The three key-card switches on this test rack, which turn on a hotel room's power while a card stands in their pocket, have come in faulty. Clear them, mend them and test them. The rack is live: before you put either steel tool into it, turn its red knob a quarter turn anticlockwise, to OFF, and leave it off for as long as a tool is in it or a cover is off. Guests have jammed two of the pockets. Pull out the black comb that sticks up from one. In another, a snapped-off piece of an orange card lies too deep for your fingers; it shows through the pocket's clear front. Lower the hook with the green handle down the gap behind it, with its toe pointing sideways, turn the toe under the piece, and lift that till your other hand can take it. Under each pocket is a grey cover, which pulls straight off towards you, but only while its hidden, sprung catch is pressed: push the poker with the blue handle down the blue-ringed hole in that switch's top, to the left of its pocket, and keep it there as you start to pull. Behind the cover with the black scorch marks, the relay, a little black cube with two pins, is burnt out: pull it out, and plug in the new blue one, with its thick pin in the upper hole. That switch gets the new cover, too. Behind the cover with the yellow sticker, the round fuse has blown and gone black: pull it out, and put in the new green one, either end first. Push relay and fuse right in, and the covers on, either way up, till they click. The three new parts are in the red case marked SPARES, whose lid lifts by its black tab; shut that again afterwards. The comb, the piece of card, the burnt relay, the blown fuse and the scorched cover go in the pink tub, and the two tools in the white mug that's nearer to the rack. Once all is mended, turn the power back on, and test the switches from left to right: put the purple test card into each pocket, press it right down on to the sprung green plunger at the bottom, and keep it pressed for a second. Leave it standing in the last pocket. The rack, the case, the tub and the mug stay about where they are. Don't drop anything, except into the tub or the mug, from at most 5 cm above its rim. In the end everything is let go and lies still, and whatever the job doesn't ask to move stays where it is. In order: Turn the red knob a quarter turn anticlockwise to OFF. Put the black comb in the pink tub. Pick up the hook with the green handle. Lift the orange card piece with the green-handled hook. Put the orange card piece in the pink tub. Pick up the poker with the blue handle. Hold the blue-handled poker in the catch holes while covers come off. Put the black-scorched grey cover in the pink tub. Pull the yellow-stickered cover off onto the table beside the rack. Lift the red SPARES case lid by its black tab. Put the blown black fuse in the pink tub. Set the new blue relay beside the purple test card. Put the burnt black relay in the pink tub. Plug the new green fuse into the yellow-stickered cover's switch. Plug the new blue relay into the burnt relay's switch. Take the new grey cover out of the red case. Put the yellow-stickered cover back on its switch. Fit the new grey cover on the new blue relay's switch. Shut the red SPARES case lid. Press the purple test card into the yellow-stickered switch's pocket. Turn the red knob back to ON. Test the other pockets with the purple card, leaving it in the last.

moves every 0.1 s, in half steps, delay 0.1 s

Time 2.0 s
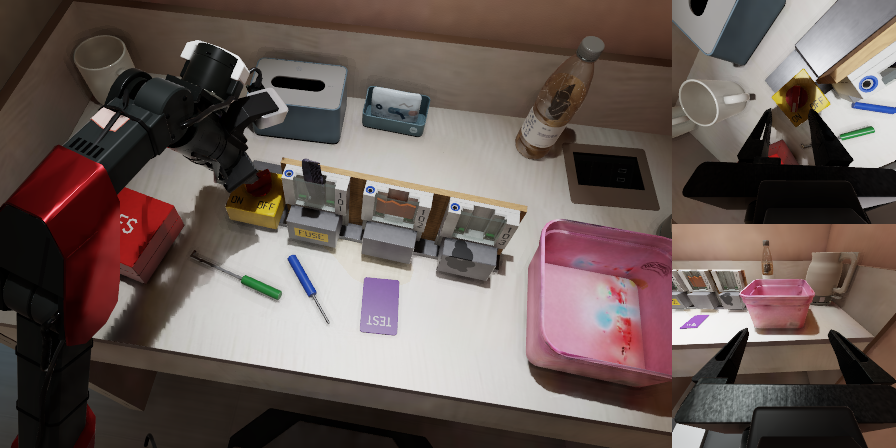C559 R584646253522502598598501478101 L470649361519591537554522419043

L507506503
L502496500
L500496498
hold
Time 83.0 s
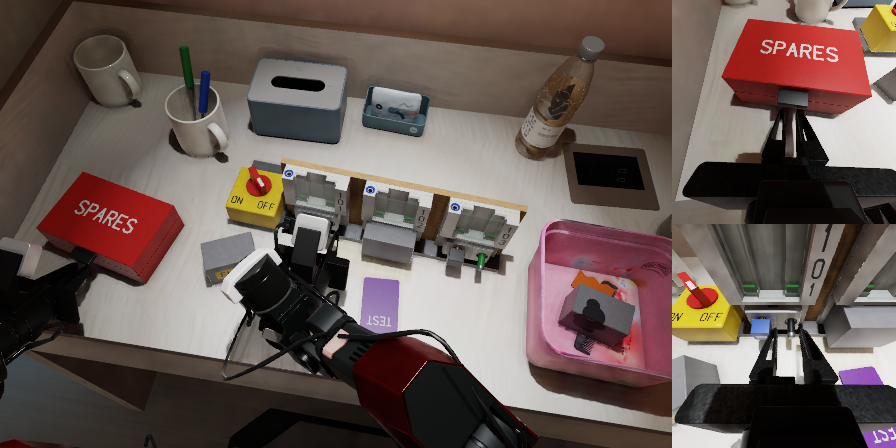C559 R498663342523537590597500475026 L409664330523551583596499473011

R505500503500500500474 L503464512
R505500503500500500487 L504458516
R502500502498500500491 L504454518
R502500502498500502491 L508442527
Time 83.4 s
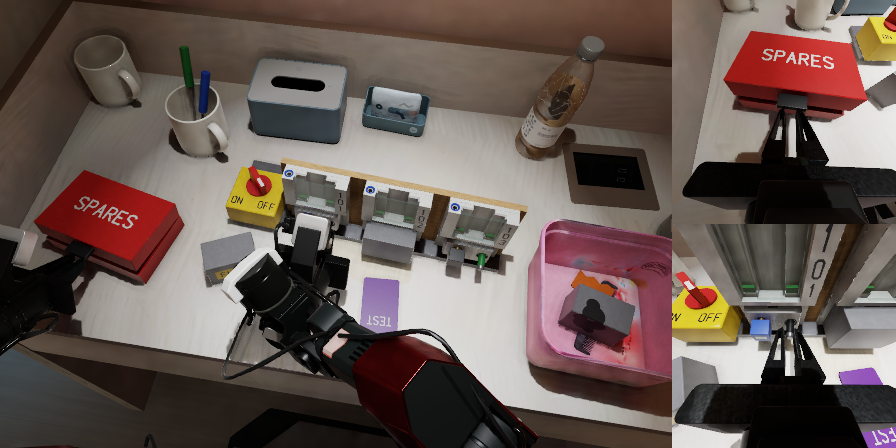C559 R498663343524537590597500475009 L409659331523552582596499474011

R500500502500500502491 L512430534
L518424545507502503500
L521426549507500503500
R501500494 L525436556500502502500
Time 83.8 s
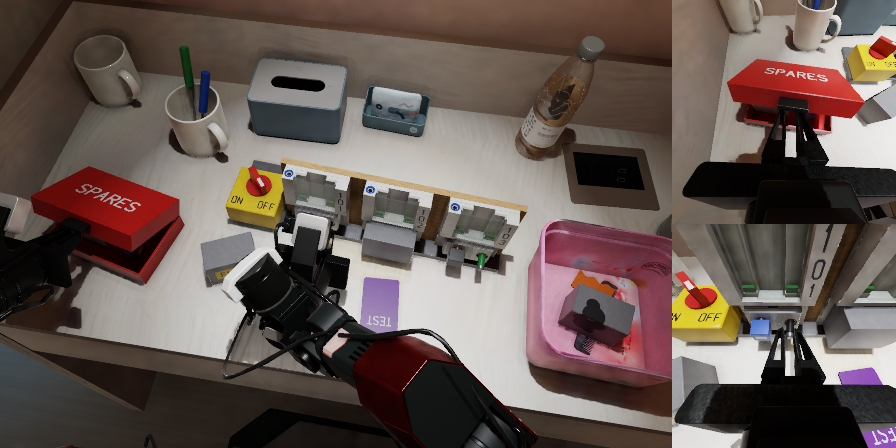C559 R498663343524537590597500475009 L412647339522552583597499475011

R496500484 L528442559497502503500
R496500474 L529452565493502504500
R495502468 L532460569491502504500
R492502465 L533472573488502503500
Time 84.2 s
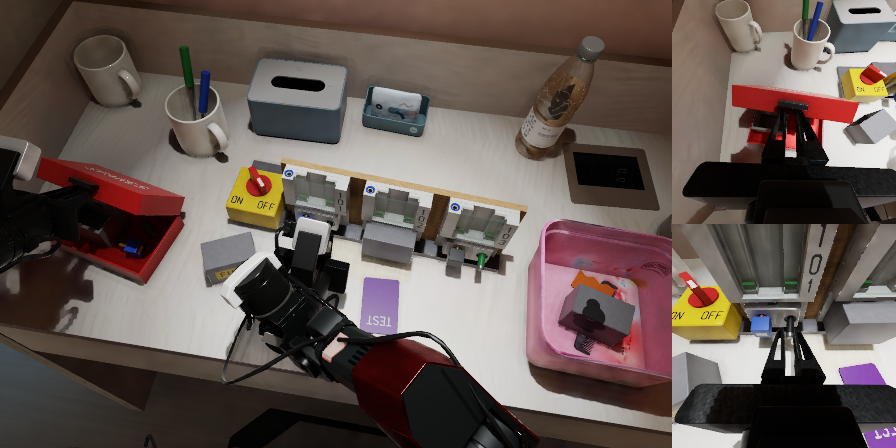C559 R497663340523537590597502474009 L416638348521555581597500475011

R494500464 L533482573486502503500
R497498476 L532494571486502503500
R498492490 L532504569486502503500
R502492500 L527510555488502503500
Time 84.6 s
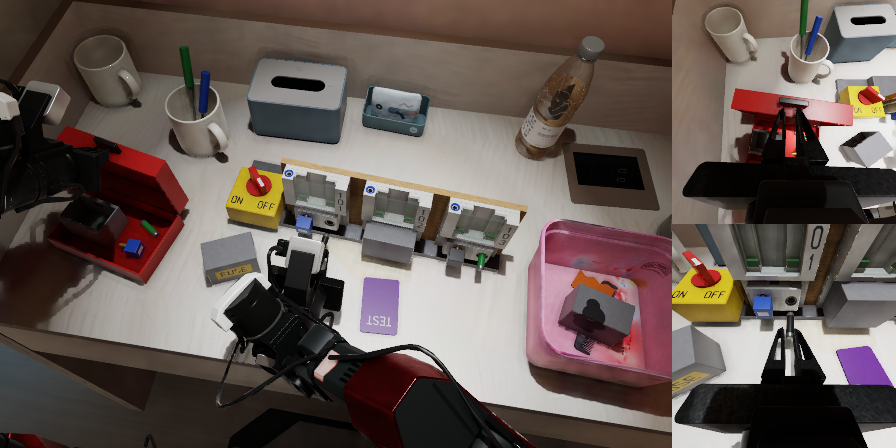C559 R496665335523538590597500475009 L422635361520563575597500474011

R504494499 L522512542490502502500
R504494499 L506508501
R504494501 L496506466
R504494501 L476518423498502498511
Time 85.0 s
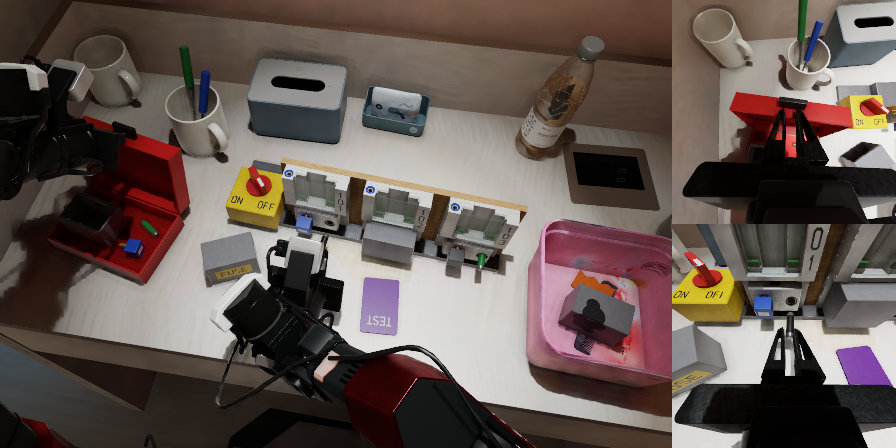C559 R496664335523538590597500475009 L425636367520566573596500473011

R504494499 L463532400496504499511
R502494500 L449534391498502500524
R502494502 L446530389500504500518
R504496501 L447530391500504498525
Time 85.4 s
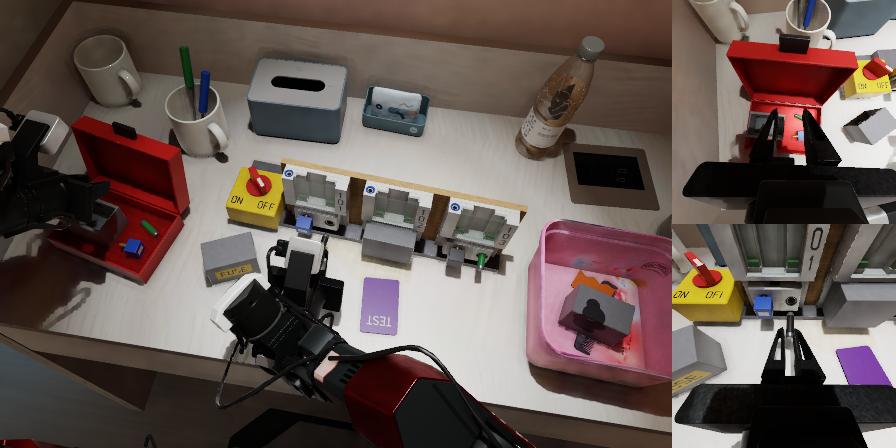C559 R496664335523538590597500475009 L417643346524567570595500468037

R504496501 L448530399500502498516
R504496499 L460524421500500498516
R504496499 L470518441498498498509
R504496499 L483508471500498500505
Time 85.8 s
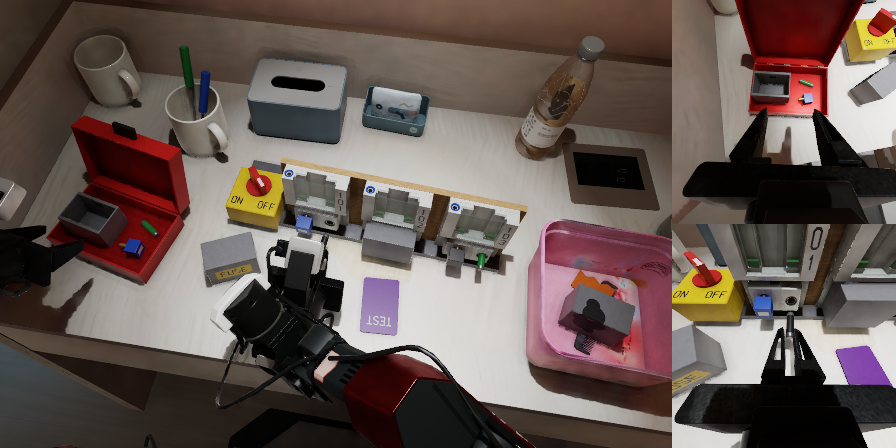C559 R496665335523538590597499475009 L409647332526567570594500465057

R504494499 L493502489
R502494502
R502496502
hold
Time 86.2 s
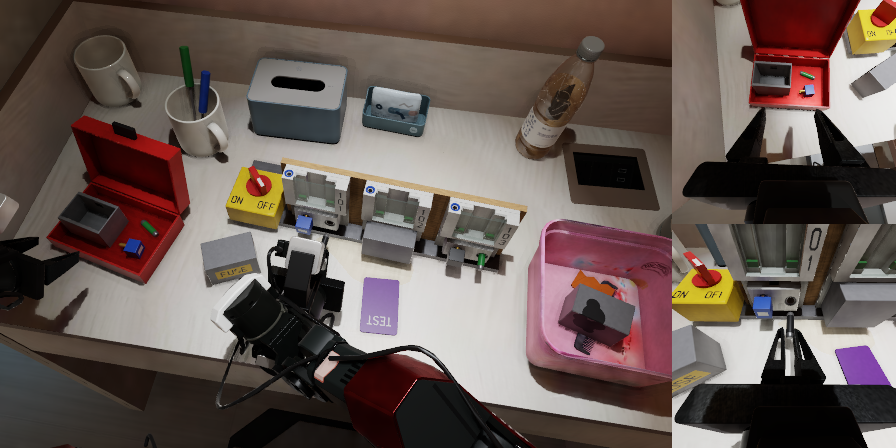C559 R496664335523537590597500475009 L408648329525567570594500466059

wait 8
R515488486496500501491 L505506505493482497500
R529478473494500501491 L510512510488464494500
R554454451491502504491 L525518513484448491495
R572440437487504507491 L532524515479436490495
R586426427487504507491 L538524516479434490493
